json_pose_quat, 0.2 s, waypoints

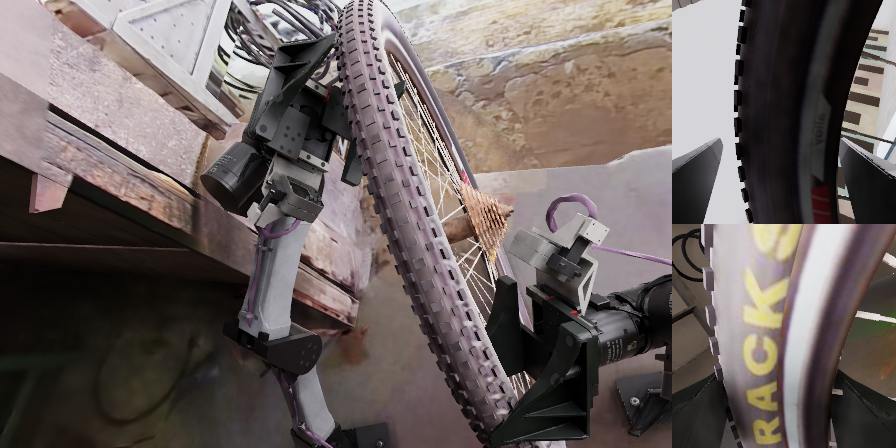R -16 -83 499, -18 86 48, 72 45 -53, 66. L 284 -74 630, -42 -82 39, -12 -37 -92, 87. Camera -70 -179 968, 48 37 -80, -12 -87 -47
{"right": {"position": [-0.016, -0.083, 0.499], "rotation": [0.807, -0.429, -0.272, -0.302], "gripper": 0.066}, "left": {"position": [0.284, -0.074, 0.630], "rotation": [0.170, -0.145, -0.533, 0.816], "gripper": 0.087}}

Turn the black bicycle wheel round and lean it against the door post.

{"right": {"gripper": 0.025}, "left": {"position": [0.279, -0.086, 0.633], "rotation": [0.163, -0.154, -0.523, 0.822]}}
